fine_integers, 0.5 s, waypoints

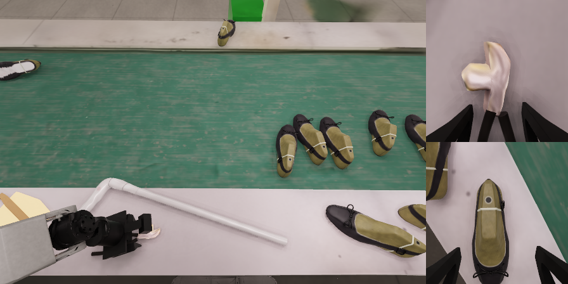R 313 -614 172, 16 25 -95, 87 -50 1, 73. L 267 279 17, 7 -33 -94, -97 -23 1, 47. Base. Head 0 57. Camera 161 62 679, 55 -1 -84, 0 -100 1
31310,-61406,17181,-25760,-14906,-4023,7276,26690,27887,1687,22694,-17954,3920,4731,0,0,0,0,9957

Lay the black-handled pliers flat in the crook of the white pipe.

31356,-61323,17220,-25736,-14822,-3870,7416,26690,27887,7687,22888,-17914,3887,4751,0,0,8,0,9953
